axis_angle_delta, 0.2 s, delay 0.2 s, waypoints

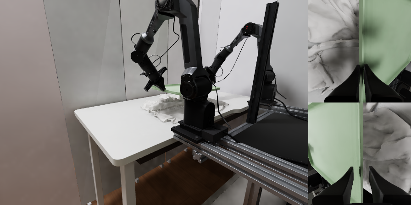R 304 -200 129, -1 67 -74, -1 -74 -67, 27. L 305 185 137, -3 -63 -78, 1 -78 63, 6. Camera -294 701 279, 76 -59 -27, -61 -79 0

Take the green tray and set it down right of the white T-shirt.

right position: -0.1 0.8 -1.2; rotation: -0.94 -0.17 -0.29 0.7; gripper: 2.6
left position: 0.0 0.0 0.1; rotation: -0.10 -0.64 0.76 0.9; gripper: 0.0
